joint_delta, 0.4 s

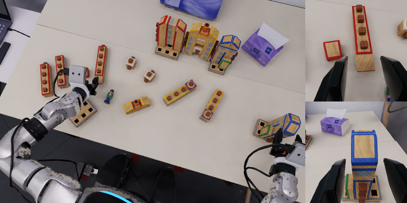R joints -22 -53 -11 17 43 27 18, 408 -347 153, 96 3 -28, 3 -100 -1, 48. L joints -11 76 -20 -9 -97 16 33, 333 314 84, 78 19 -60, 29 -95 8, 41. Camera 137 -22 857, 26 12 -96, 43 -90 0

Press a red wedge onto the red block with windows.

R500500500500500500500501 L427458510620484607539499
